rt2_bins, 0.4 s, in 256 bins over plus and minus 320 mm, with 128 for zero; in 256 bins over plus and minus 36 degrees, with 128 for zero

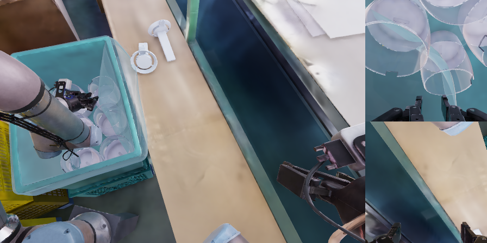R 256 -193 415, 48 -1 -88, -2 100 -2, 87. L 518 491 -41, 72 -15 -67, 28 96 9, 31. Camera 150 31 740, 41 3 -91, 22 -97 6

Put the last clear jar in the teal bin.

0 128 128 128 128 128 128 0 135 125 161 128 128 128 163
